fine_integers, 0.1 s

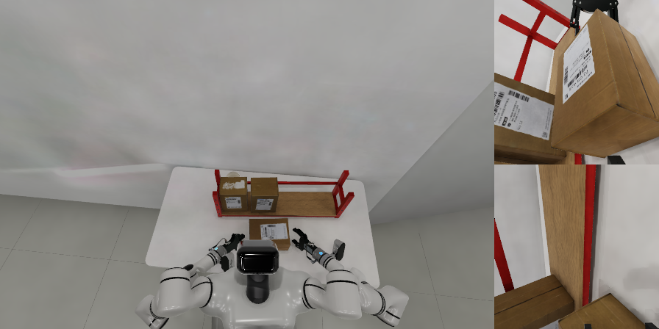R 309 -197 59, 70 56 -44, -53 -2 -85, 62. L 307 62 56, 65 -63 -43, -56 -1 -83, 0. Camera -113 19 1331, 55 2 -83, 1 -100 -1
30870,-19661,5901,-16813,11680,-3554,6200,30671,6242,5566,-14142,20516,-15391,0

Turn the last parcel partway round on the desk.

30858,-18289,5809,-16830,11701,-3556,6200,30769,4859,5477,-14134,20509,-15410,0
